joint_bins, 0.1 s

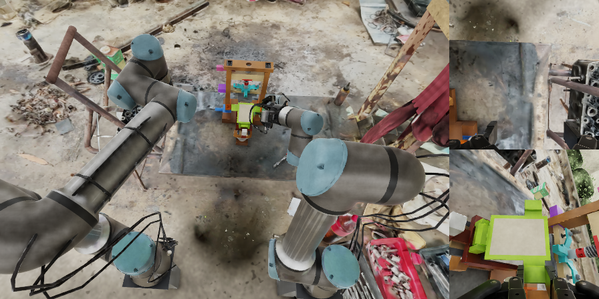R joints 85 -76 127 -189 -57 -274, 607 -78 196, 67 49 -56, 64 0 77, 28. L joints 67 -100 105 -106 -86 -24, 488 270 303, 20 0 -98, -3 100 -1, 82. Camera -135 47 1015, 54 1 -84, 6 -100 2

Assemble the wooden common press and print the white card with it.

128 129 119 150 127 128 0 128 128 128 128 128 128 240
